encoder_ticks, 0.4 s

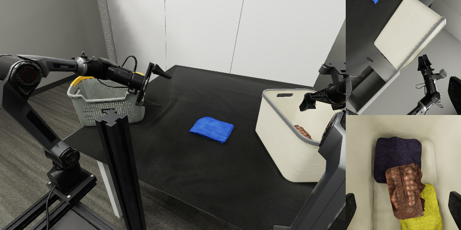R joints -15 109 -118 22 75 -46, 485 -398 260, 51 22 -83, 44 -90 3, 105. L joints 0 78 -53 -77 56 -26, 317 123 279, 39 -84 -38, 68 -2 73, 106. Camera -229 -179 601, 74 35 -57, 43 -90 0
1882,3290,704,2296,2897,1527,105,2053,2936,1445,1175,2686,1757,106

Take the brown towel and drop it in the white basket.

done
